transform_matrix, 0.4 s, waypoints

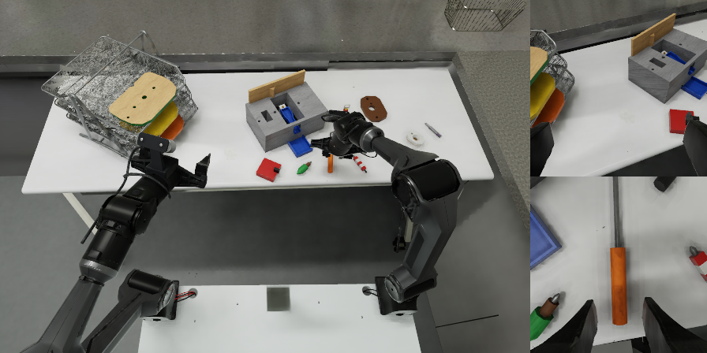R 390 -184 70, 26 -4 -96, -15 -99 0, 33. L 252 207 291, 84 -27 -46, -32 -95 -3, 100. Camera -141 47 895, 49 -2 -87, -3 -100 1
right matrix: 0.954 -0.151 0.260 0.390 -0.145 -0.988 -0.044 -0.184 0.264 0.005 -0.965 0.070; gripper: 0.033
left matrix: 0.431 -0.317 0.845 0.252 -0.171 -0.948 -0.269 0.207 0.886 -0.029 -0.463 0.291; gripper: 0.100

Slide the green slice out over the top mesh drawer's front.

right matrix: 0.932 -0.108 0.345 0.375 -0.107 -0.994 -0.023 -0.189 0.345 -0.016 -0.938 0.094; gripper: 0.034
left matrix: 0.452 -0.258 0.854 0.261 -0.066 -0.964 -0.257 0.210 0.890 0.059 -0.453 0.288; gripper: 0.092
